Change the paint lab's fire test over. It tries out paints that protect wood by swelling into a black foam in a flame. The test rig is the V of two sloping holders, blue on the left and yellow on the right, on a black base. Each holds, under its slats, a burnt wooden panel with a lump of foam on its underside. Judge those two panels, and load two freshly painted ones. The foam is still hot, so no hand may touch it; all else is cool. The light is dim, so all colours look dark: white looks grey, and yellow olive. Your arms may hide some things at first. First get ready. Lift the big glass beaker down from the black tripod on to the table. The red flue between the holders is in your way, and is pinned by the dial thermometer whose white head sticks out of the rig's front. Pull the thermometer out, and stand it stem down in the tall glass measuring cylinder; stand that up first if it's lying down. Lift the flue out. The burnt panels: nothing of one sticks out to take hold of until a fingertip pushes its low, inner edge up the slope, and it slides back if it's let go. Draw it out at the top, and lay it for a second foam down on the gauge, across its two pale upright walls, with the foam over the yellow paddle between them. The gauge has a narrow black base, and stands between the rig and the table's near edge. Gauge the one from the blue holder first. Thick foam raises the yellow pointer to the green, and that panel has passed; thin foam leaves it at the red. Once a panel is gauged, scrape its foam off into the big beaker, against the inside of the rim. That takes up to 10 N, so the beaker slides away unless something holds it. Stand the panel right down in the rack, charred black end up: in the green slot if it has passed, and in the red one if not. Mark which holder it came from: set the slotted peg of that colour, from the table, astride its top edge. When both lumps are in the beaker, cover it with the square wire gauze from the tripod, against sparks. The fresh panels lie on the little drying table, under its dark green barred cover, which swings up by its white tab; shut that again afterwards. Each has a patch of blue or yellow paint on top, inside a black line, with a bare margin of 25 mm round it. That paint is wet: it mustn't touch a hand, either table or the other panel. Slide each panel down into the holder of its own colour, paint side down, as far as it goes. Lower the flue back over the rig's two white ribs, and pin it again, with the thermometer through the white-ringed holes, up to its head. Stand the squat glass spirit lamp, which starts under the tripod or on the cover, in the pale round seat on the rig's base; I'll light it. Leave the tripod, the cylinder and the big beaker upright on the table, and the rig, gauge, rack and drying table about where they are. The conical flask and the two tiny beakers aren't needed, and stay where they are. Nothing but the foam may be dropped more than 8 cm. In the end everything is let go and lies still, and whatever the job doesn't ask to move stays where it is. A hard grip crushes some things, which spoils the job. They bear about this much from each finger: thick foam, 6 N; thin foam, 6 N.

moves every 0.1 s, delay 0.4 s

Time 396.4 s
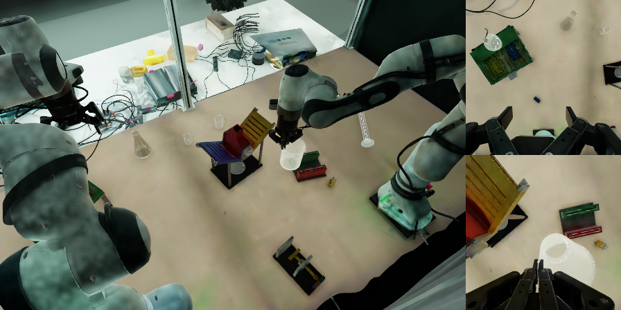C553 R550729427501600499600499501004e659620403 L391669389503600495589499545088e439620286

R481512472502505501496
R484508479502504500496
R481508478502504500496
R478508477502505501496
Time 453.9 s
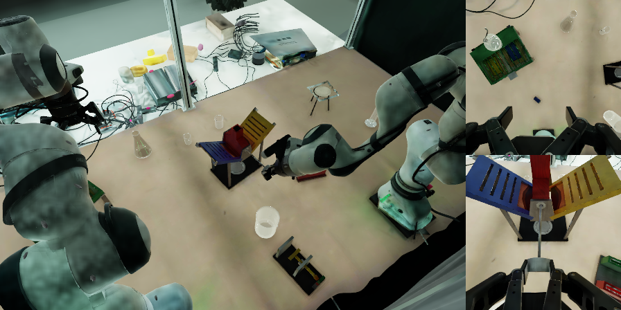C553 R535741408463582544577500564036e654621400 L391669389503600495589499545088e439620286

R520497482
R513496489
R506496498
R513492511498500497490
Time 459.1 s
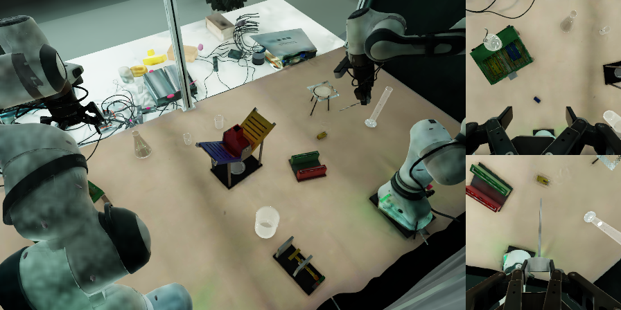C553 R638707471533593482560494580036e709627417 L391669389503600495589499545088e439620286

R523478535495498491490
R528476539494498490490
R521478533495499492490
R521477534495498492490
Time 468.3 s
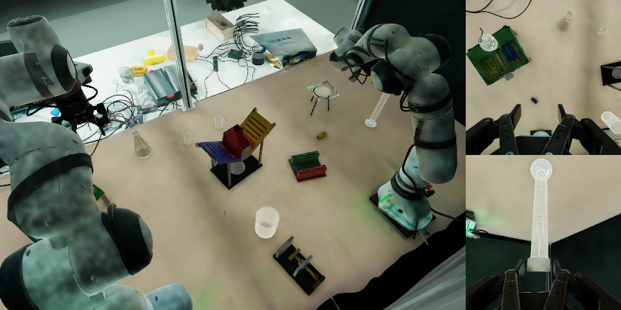C553 R688728516573554458549501587056e636639438 L397670392503600495589500545064e440620286

R482485506 L532512511504497502500
R481484506497501499500 L533513512504497502500
R479482508497501499500 L538515515505496502500
R484487507496501498500 L530512511504497502500
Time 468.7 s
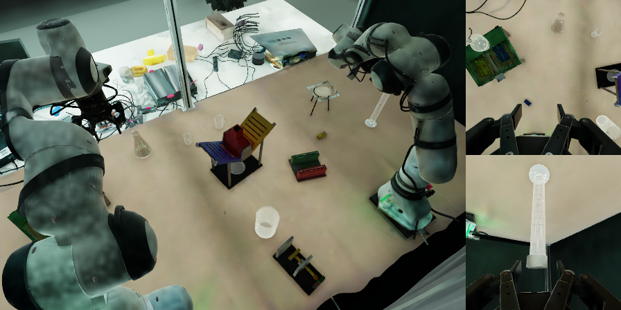C553 R685726519573556460548499588062e636639438 L407674397501600497589500546062e442620286

R491492505496500498500 L531513512504497502500
R497497502496501498500 L532513513504497503500
R500499500496501498500 L536515516505496503500
R500499499496501499500 L527512512504497503500
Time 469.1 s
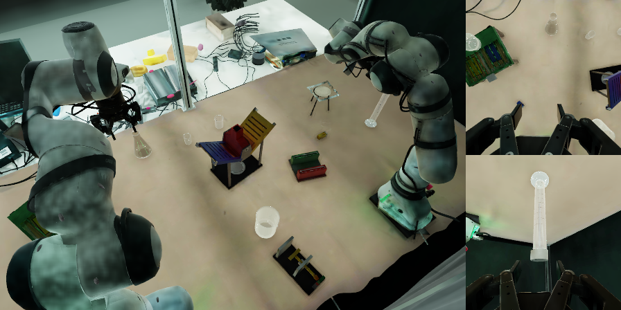C553 R679722521572557461549499587062e636640438 L417677402500600499588501548062e443620285

R499498498496501499500 L528513513504497503500
R498498499497500499500 L528514515504497503500
R498499500 L534516519504497504500
L525514515504497504500
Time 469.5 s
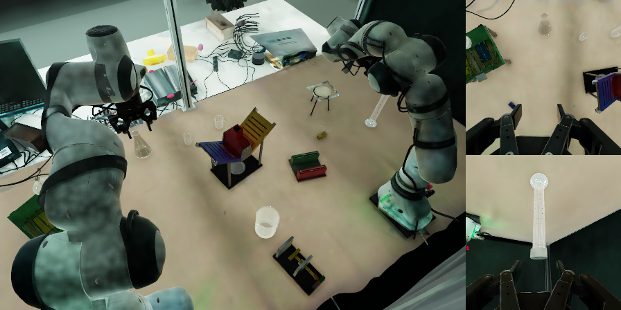C553 R678721522572557461549499587062e635641439 L427681406499600501587500550062e445620285

L527515517504497503500
L529516519504497503500
L534517522504497503500
L526514518503498503500
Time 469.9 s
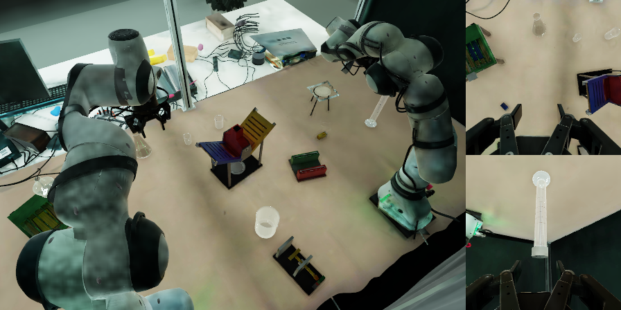C553 R678720522573555459549501587062e634642440 L437684409498600504586500552062e446620286

L528515519503497503500
L529515521504497503500
L535515524505497503500
L527511520504498502500
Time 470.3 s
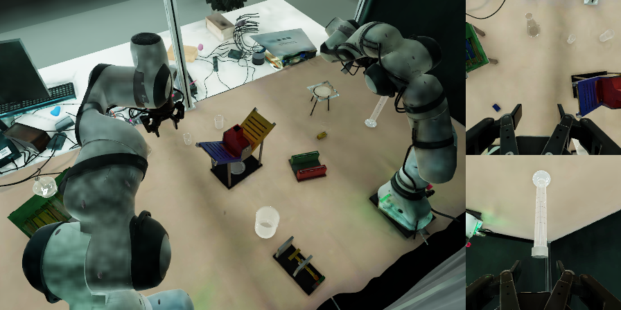C553 R678720522573554459549501587062e633643440 L447687413496600506585501553062e447620288

L529512521504497502500
L530511524504497502500
L536512528504497502500
L529510524504498502500
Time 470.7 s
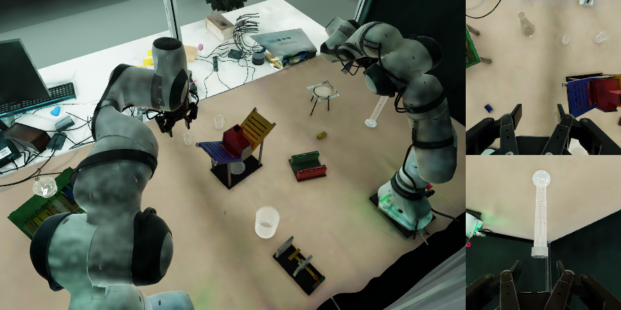C553 R678720522573554459549501587062e633643440 L456692417493599508584501555062e447621291

L531511525504498502500
L533511527504497502500
L538512529504497502500
L530509525504497501500
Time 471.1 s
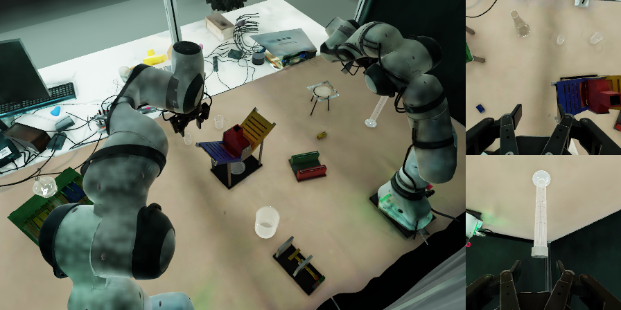C553 R678720522573554459549501587062e633643440 L465695421491599510583502556062e448622295

L532511526504498500500
L534511527504497501500
L539512529505497501500
L532509525504498501500
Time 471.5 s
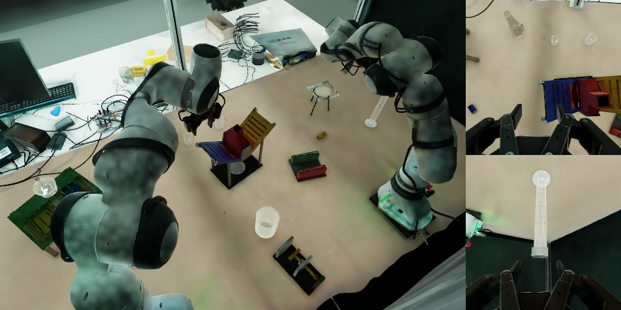C553 R678720522573554459549501587062e633643440 L475699425488599512581503558062e449624301

L534511525504498500500
L535511527504497501500
L537512528504497501500
L532510524503498501500
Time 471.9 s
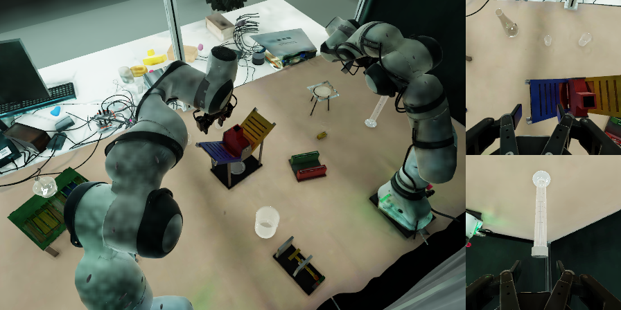C553 R678720522573555459549501587062e634643440 L484702430487598514580502560062e450627307

L529509522502498500500
L523507520502497500500
L520505518502497501500
L517504515502497501500
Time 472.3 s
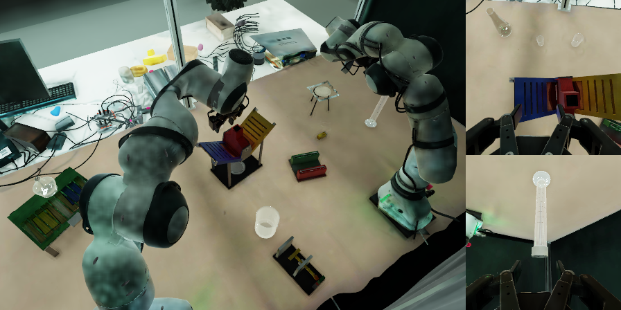C553 R677720522573555459549501587062e634643440 L494706435485598517579502561062e452630314

L515503513
L512502511
L510501511
L509501510
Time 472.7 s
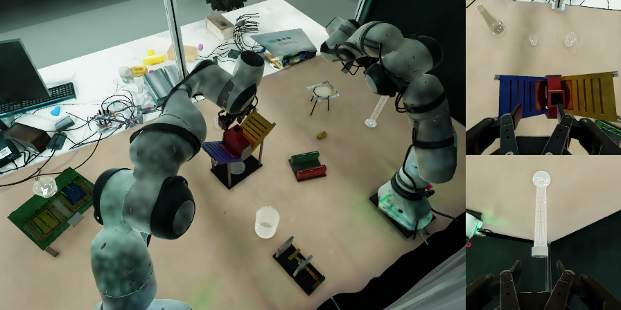C553 R678720522573555459549501587062e634643440 L501709439485597518579500562062e455634319

L509502510501498502500
L509502510501498502500
L506501508
L504500507
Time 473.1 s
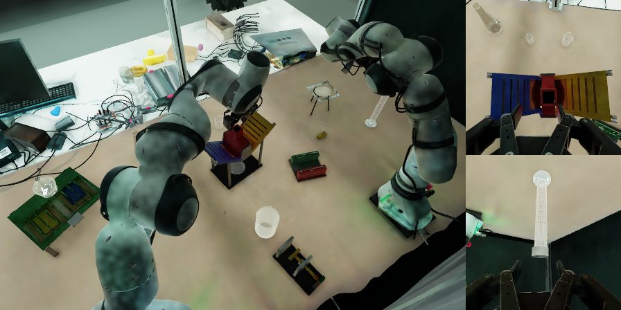C553 R678720522573555459549501587062e634643440 L505710440485597519578500562062e457636322

L501499506
L499498506
L499498505
L500499505
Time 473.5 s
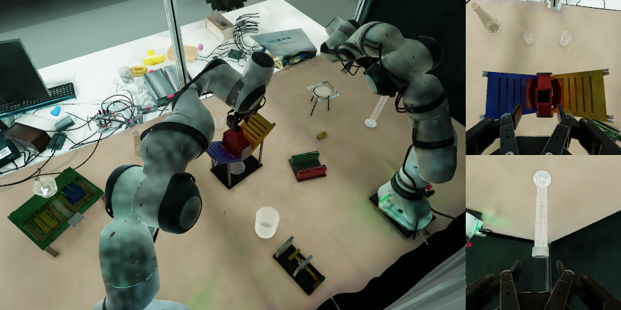C553 R677720522573555459549501587062e633643440 L507711442485597519578500563062e458638324

L500499504
L501500503
hold
hold
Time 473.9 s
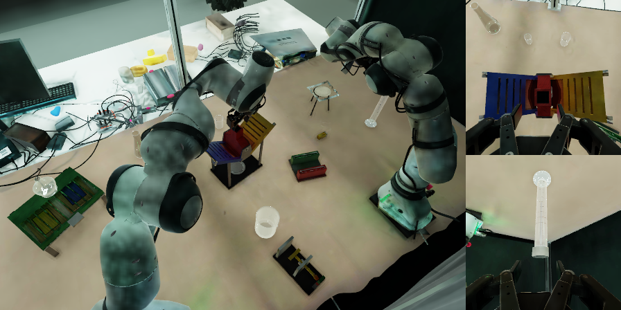C553 R677720522573555459549501587062e634643440 L507710442484597519578501563062e458639325

hold
hold
hold
hold
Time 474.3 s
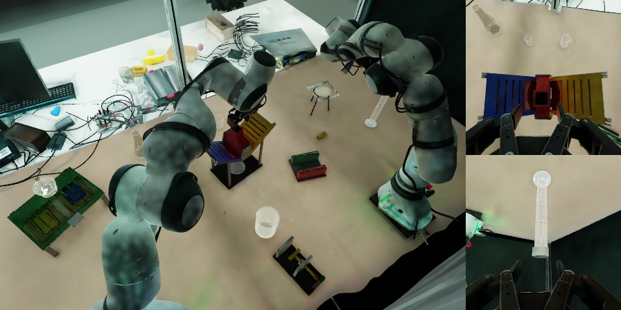C553 R677720522573555459549501587062e634643440 L507710443483597519577501564062e459639325

L498509501
L497519503
L497518503
L497523505
L498522506
L499522506
L499516504
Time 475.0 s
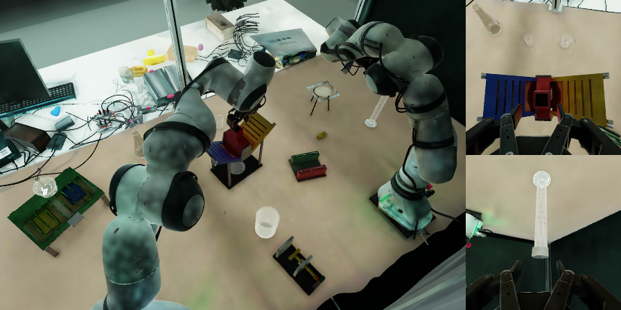C553 R677720522573555459549501587062e634642440 L506712444483597518577502564062e459640326

L499514503
L499512502503501499500
L499512502503501499500
L499512502
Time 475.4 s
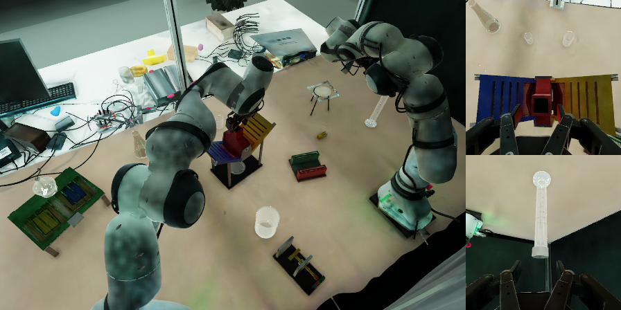C553 R677720522573555459549501587062e634642440 L506718445482597517577503564062e459642328

L499513501
L499513502
L499511501
L499508501
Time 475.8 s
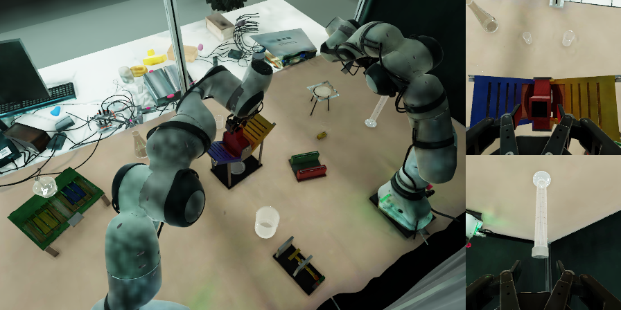C553 R677720522573555459549501587062e634642440 L505721446482597518577502564062e459643329

L499505500
L500503500
L500503500
L500503500
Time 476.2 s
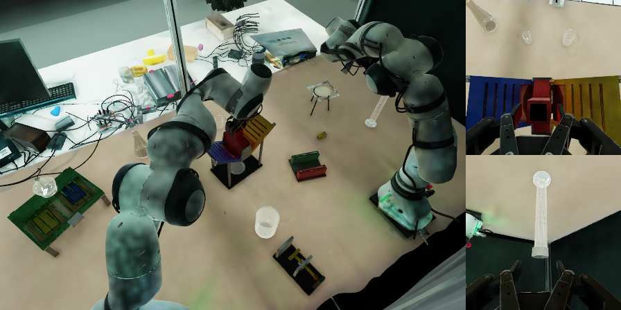C553 R677720522573555459549501587062e634642440 L505724446482597518577502564062e459643329

L499503499
L498501498
L497498497
L497496497500500500460
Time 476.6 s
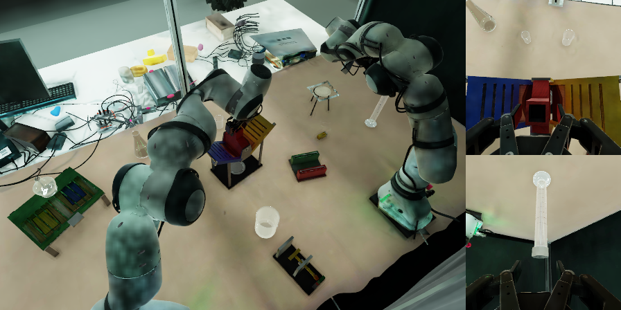C553 R677720522573555459549501587062e634642440 L505724447483597519577502564062e459643329

L498496497500500500460
L500497497500500500460
L501499498500500500460
L502501499499500500462
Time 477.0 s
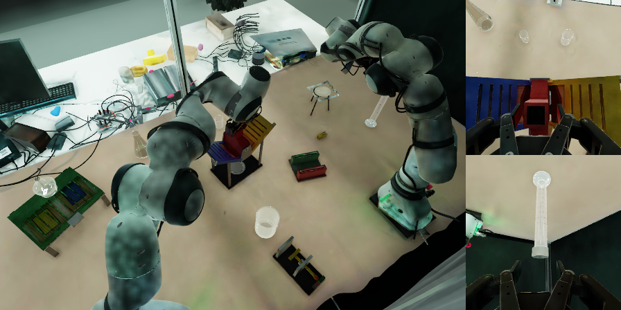C553 R677720522573555459549501587062e634642440 L505726447483597520577500564061e458643329

L501501500499500500464
L501501500499500500464
L501501500499500500464
hold
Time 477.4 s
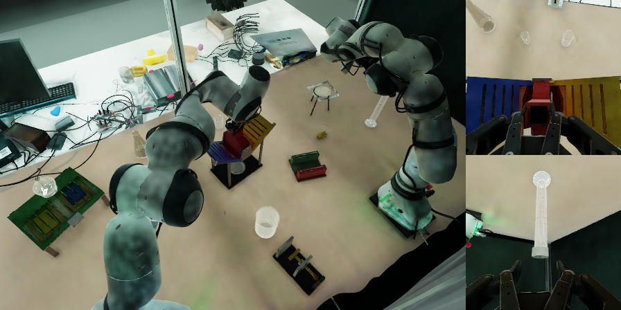C553 R677720522573555459549501587062e634642440 L504725446483596520577500564037e458642328

hold
hold
hold
hold
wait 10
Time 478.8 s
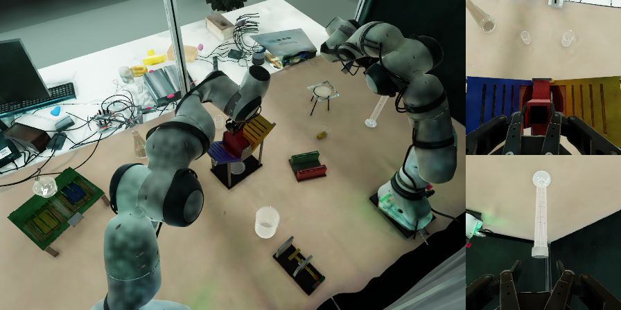C553 R678720522573555459549501587062e634642440 L505725446483597520577501564037e458642328

L501484500
L501468500
L501451500
L500440500
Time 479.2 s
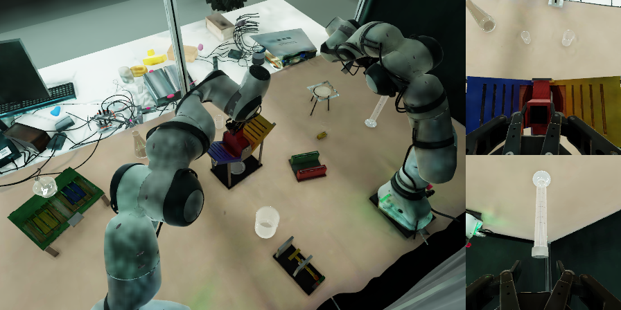C553 R678720522573555459549501587062e634642440 L505725446483597519577501564037e458642329

L500435500
L500433501
L491438502
L483444504
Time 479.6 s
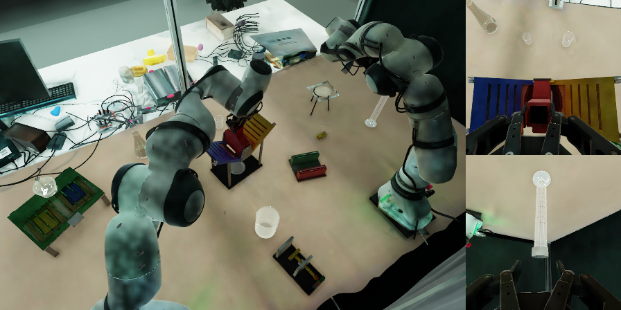C553 R678720522573555459549501587062e634642440 L505718446482597518577502564037e459642329

L469457506
L458468507
L450476507
L459483505
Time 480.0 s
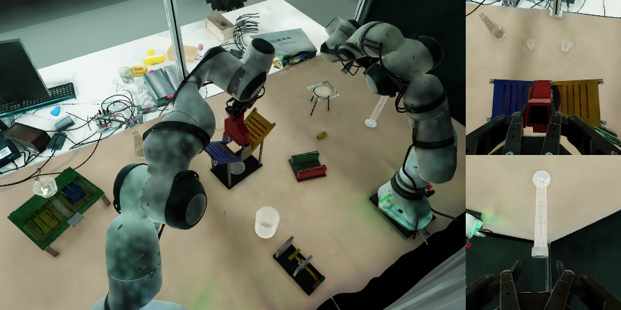C553 R678720522573555459549501587062e634642440 L504702446482597517577503564037e460642328

L459484503
L458484501503501500490
L453482500503501500490
L461484499504500500490
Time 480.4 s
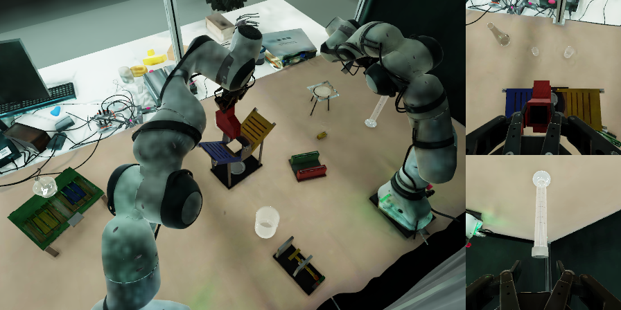C553 R678720522573555459549501587062e634642440 L494694448483597517577502564037e457640327

L458483500504500501490
L457484501504501501490
L453483502504501501490
L461486502505501500490
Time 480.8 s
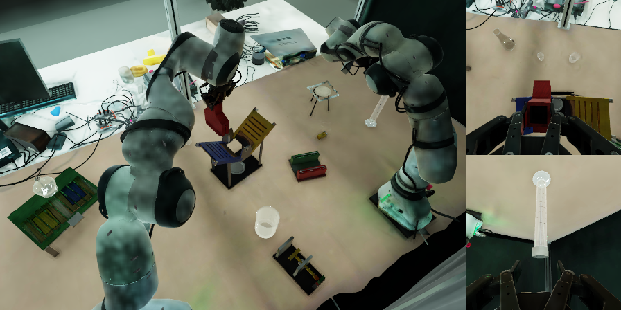C553 R678720522573555459549501587062e634642440 L483691449484597516577502564037e453639326

L459486502505500500490
L457486502505501500490
L452485503505501501490
L463486502505501501490
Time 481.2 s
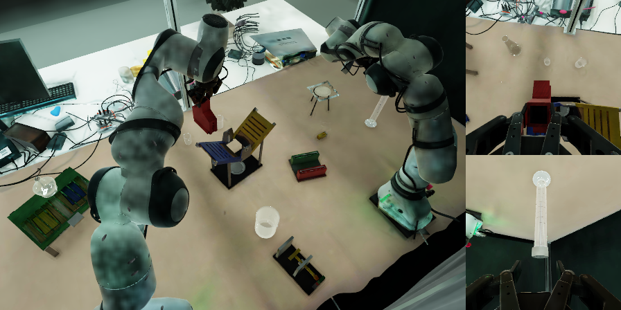C553 R678720522573555459549501587062e634642440 L472688450483597516577503564037e450637324

L461491502504500501490
L459495502504500500490
L462497503504500500490
L459505503505501500490
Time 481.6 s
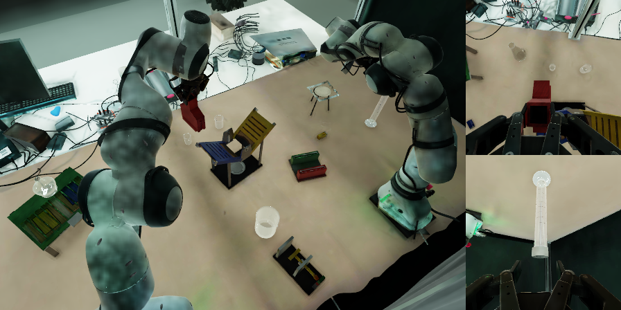C553 R678720522573555459549501587062e634642440 L460686451483597516577503564037e446636323

L458513503505501501490
L468511501505501501490
L472519499504500501490
L476525498504500501490
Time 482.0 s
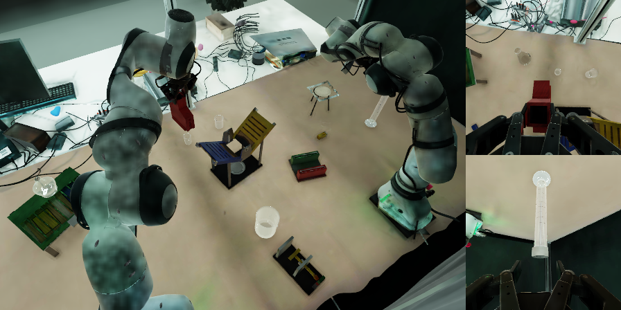C553 R678720522573555459549501587062e634642440 L450687452483597515577503564037e444636323

L479525498505500501490
L481530497505500501490
L483533497505500501490
L484537496504500501490
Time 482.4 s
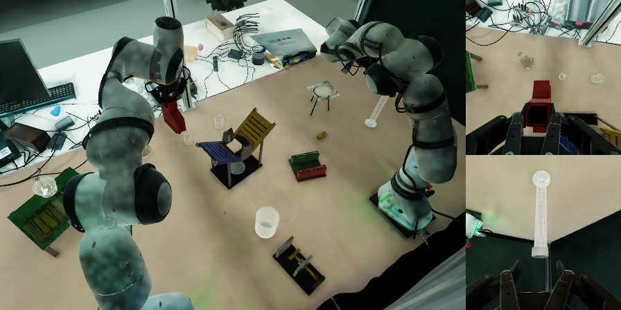C553 R678720522573555459549501587062e634642440 L441693453484597516577503564037e441636322

L487525495504500501490
L487527496505500501490
L486529499505500501490
L485536499505499501490
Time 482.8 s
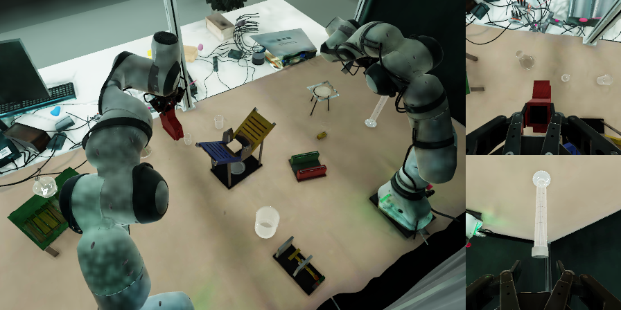C553 R678720522573555459549501587062e634642440 L438705454484597516577503564037e439636322

L486527499505499501490
L486530501505499501490
L485532503506499502490
L484538503506499502490
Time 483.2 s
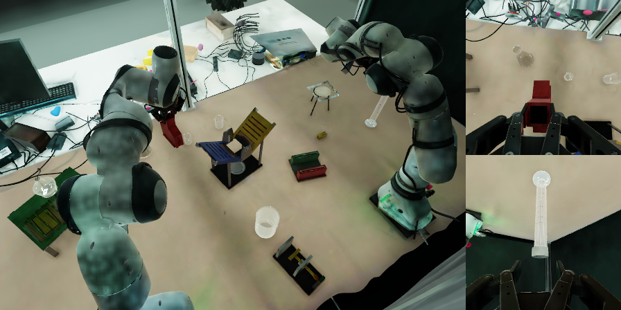C553 R678720522573555459549501587062e634642440 L436716453484598516578503563037e438636322

L486530503505499502490
L486532503505498502490
L486532504505498502490
L485537504506499502490
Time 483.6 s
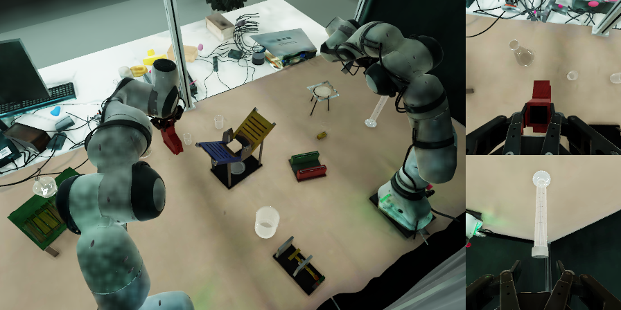C553 R678720522573555459549501587062e634642440 L434727452485598516578502563037e437637323

L487528504505499502490
L487530504505499501490
L488528504505499501490
L488527504506499502490
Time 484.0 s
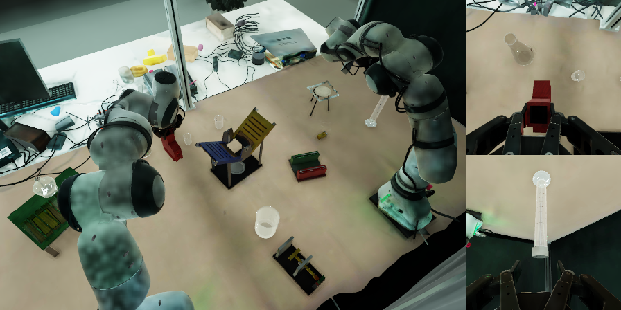C553 R678720522573555459549501587062e634642440 L432739452484598515578503563037e436639326

L489524504506499502490
L491519504506499502490
L493514504505499502490
L494510504505499502490
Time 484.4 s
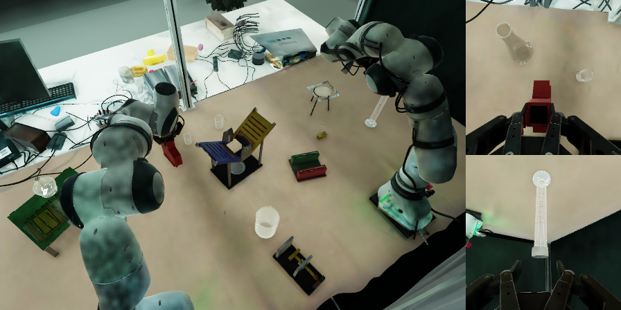C553 R678720522573555459549501587062e634642440 L430750452485598515578503563037e435643329

L495507504505499502490
L495505504505499501490
L495503504506499501490
L494503504506499501490
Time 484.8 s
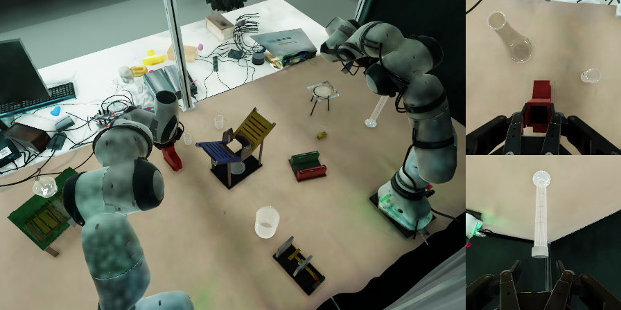C553 R678720522573555459549501587062e634642440 L429758452484598515578503563037e434645332

L494503504505499502490
L494503503505500502490
L495500504505500502490
L494500503505499501490
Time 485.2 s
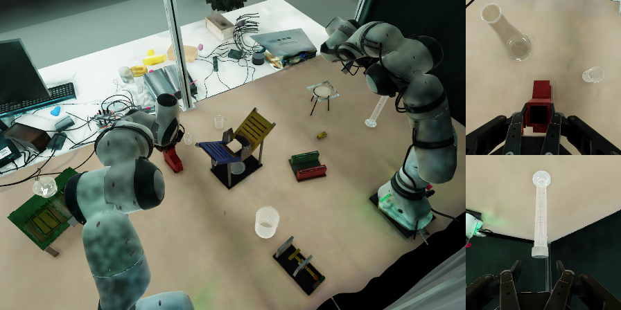C553 R678720522573555459549501587062e634642440 L429761452485598515577502563037e434647333

L494500503505499501490
L494500503505499501490
L494500503505499501490
L494500503505499501490
